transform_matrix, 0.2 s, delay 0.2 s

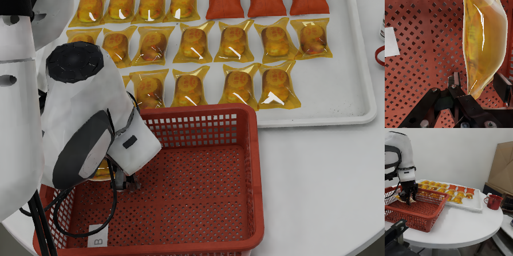R 462 101 28, 22 3 -97, 97 11 22, 50. Camera -97 -209 855, 61 21 -76, 19 -97 -12
matrix: -0.111 0.969 0.221 0.462 0.994 0.106 0.033 0.101 0.008 0.223 -0.975 0.028; gripper: 0.050

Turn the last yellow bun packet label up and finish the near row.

matrix: -0.055 0.981 0.184 0.448 0.998 0.054 0.009 0.100 -0.001 0.185 -0.983 0.028
